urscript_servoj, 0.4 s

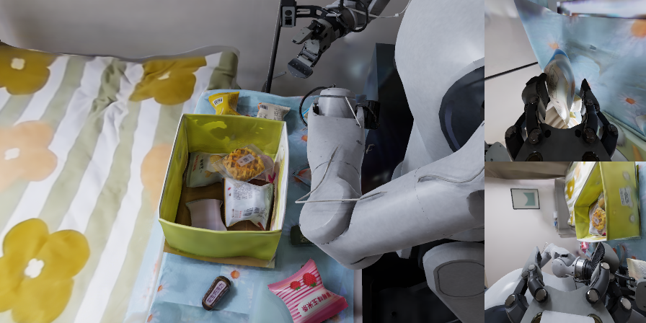R joints -85 14 35 -120 57 -50 9, 294 -244 259, 59 79 -15, -4 -16 -99, 99. L joints 41 -92 5 -81 139 -36 -2, 200 -256 72, 2 -69 -72, -3 72 -69, 57. Camera 280 610 923, 10 -63 -77, -99 -15 0
servoj([-1.4917, 0.2479, 0.6033, -2.0912, 0.9871, -0.8679, 0.1656]) # right
rq_move(46) # right
servoj([0.7085, -1.6137, 0.0910, -1.4207, 2.4184, -0.6364, -0.0350]) # left
rq_move(133) # left

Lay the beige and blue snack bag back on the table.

servoj([-1.4297, 0.2408, 0.5471, -2.0942, 0.9801, -0.8584, 0.1730]) # right
rq_move(60) # right
servoj([0.7024, -1.6229, 0.1149, -1.3870, 2.4113, -0.6086, -0.0384]) # left
rq_move(75) # left
